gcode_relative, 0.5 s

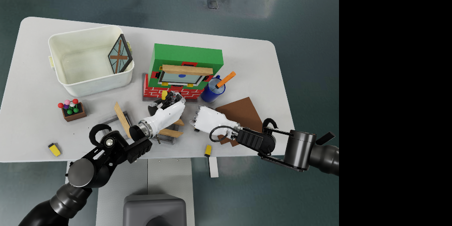R 402 -96 37, 0 0 -100, 19 98 0, 37, tips -65 118 176, -73 175 192, -67 123 143, -86 121 132, -107 126 124. L 448 60 124, 73 4 -68, 5 -100 0, 16, tips 31 117 190, 33 171 200, 40 128 150, 61 130 141, 82 136 135. Camera 195 170 748, 31 -19 -93, 0 -98 20

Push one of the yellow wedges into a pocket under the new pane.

T1 G91 G1 X0.0 Y0.0 Z0.0 A0.0 B0.0 C0.0 S40.9
T2 G91 G1 X6.7 Y0.4 Z0.9 A-0.4 B-0.8 C0.1 S0.0
